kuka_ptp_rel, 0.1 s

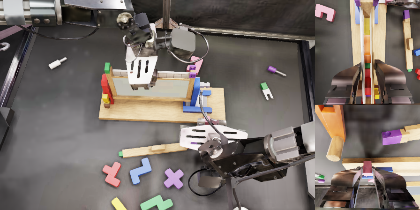R joints 7 17 36 -53 54 -47, 108 -135 34, 64 5 -77, -6 100 2, 16. L joints 21 20 -4 -3 64 16, 165 16 133, 0 -16 -99, -100 -5 1, 19. Camera -168 -42 699, 42 5 -90, 11 -99 -1

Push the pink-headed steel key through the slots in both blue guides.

R: PTP_REL {A1 -0.36, A2 0.01, A3 -0.04, A4 -0.18, A5 -0.18, A6 -0.17}
R: GRIP(0.0)
L: GRIP(0.0)
